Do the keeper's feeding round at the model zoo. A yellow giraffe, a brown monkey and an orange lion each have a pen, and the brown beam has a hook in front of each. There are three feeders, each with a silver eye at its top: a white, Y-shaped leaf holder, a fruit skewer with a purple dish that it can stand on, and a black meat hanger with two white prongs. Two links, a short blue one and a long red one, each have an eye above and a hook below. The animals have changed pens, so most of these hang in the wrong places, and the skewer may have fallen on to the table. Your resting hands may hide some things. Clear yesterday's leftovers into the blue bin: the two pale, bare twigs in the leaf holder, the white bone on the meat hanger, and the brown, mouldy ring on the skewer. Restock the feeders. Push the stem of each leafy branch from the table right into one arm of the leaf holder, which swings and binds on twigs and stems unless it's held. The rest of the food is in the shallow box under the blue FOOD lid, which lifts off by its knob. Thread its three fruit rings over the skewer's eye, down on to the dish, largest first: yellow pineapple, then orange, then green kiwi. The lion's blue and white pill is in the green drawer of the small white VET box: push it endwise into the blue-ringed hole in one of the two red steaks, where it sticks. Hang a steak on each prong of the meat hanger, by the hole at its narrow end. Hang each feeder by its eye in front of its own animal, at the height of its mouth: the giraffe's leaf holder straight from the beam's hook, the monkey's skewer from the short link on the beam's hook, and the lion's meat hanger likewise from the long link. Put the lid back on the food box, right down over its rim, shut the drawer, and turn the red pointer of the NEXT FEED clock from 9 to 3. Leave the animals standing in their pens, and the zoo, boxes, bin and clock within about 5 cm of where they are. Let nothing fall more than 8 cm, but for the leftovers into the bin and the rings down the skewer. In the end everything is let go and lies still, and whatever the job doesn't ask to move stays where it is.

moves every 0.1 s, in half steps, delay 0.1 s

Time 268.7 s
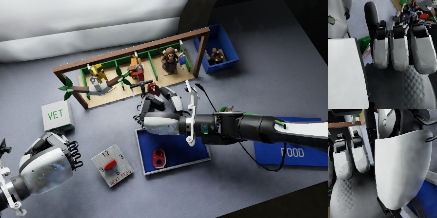C568 R491647323471550582594501533036 L429638284483587547595502532029

R500500500500500500508
R500500500500500500506
R500500500500500500505
R500500500500500500505
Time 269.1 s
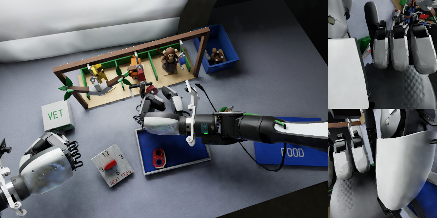C568 R491647323471550582594501533042 L429638284483587547595502532029

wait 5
R511490474
R522480449
R524480446486500497500
R524480460477502494500
R526476480473506491500
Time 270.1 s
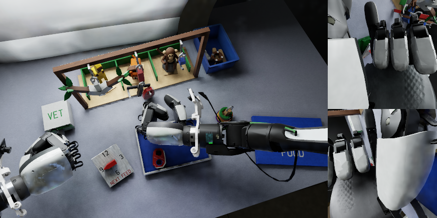C568 R494645314472557577594502533042 L429638284483587547595502532029

R524470490469508492500
R524468492469506492500
R525466497469506492500
R527466499469508492500
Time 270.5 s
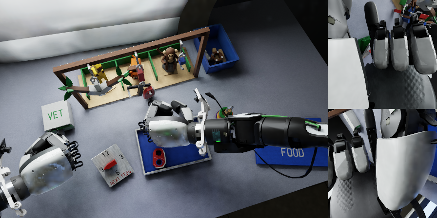C568 R498642309479578560596505528042 L429638284483587547595502532029

R526466501471508493500
R524468500471506493500
R522468502471506493500
R522466502471506494500
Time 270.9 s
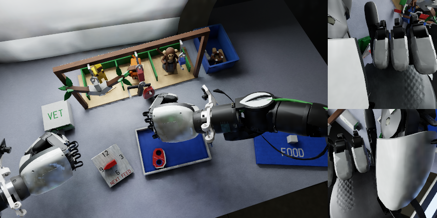C568 R503639307488592538598504521042 L429638284483587547595502532029

R520468502471506494500
R522470502471506494496
R522472504471506494500
R520474500469506494500
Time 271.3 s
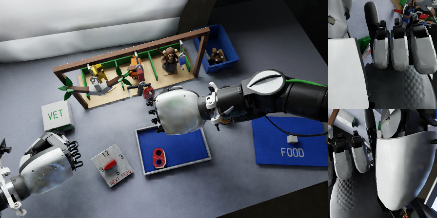C568 R507635304494599513599504515042 L429638284483587547595502532029

R518476499467506494500
R519476497467506494500
R518476499467504494500
R517478497469504494500
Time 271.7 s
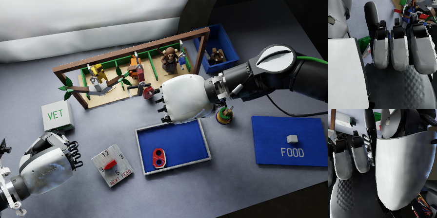C568 R512631302499600490600502510042 L429638284483587547595502532029

R515480497471504494500
R508488501482502497500
R501494506
R497498504
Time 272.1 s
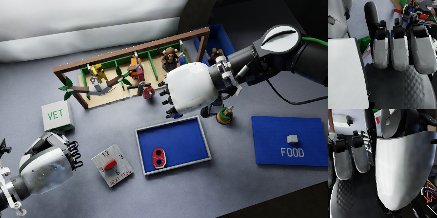C568 R515628302501596474600500507042 L429638284483587547595502532029

hold
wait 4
L497520514500502498500
L496536524
L496538522
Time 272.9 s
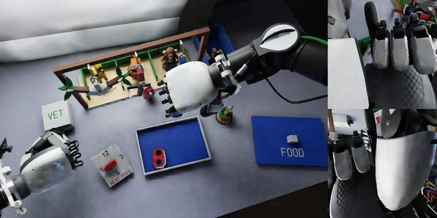C568 R514628302501596474600501507042 L428641287484587547595501531029

L501534516
L499530514
L500526512
L500522510
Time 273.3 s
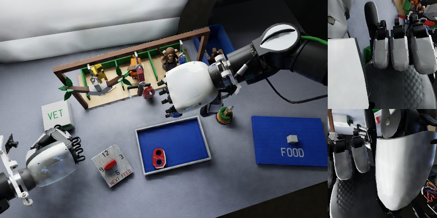C568 R514628302501596474600501507042 L427646290484587547595501531029

L500518508
L500516508
L501514506
L501514506
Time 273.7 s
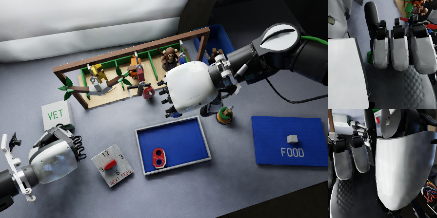C568 R514628302501596474600501507042 L427649291484587547595501531029

L499512504
L499508504
L502504502
hold
